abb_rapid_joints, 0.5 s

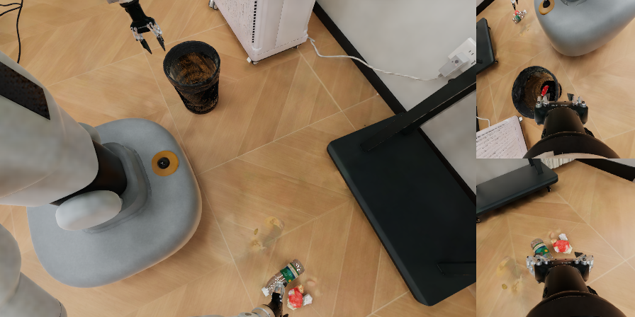R joints -72 56 37 53 45 -26 -8, 386 -600 80, 54 -13 -83, -46 -88 -15, 101. L joints 41 -1 26 -94 5 -27 45, 334 439 318, 10 -33 -94, -87 43 -24, 59. Camera 309 -348 1049, 15 30 -94, 90 -44 0
T_ROB_R: MoveAbsJ [-71.9,55.6,37.3,53.1,44.8,-26.3,-7.8], vmax, fine, tool0;
T_ROB_R: g_MoveTo 101.4;
T_ROB_L: MoveAbsJ [41.5,-0.8,26.0,-93.6,5.3,-27.2,45.4], vmax, fine, tool0;
T_ROB_L: g_MoveTo 59.4;

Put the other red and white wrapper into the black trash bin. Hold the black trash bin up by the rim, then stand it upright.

T_ROB_R: MoveAbsJ [-64.2,54.8,33.6,40.8,42.2,-22.6,-12.8], vmax, fine, tool0;
T_ROB_L: MoveAbsJ [42.4,-5.3,27.0,-91.2,8.7,-25.5,43.6], vmax, fine, tool0;
T_ROB_L: g_MoveTo 58.1;
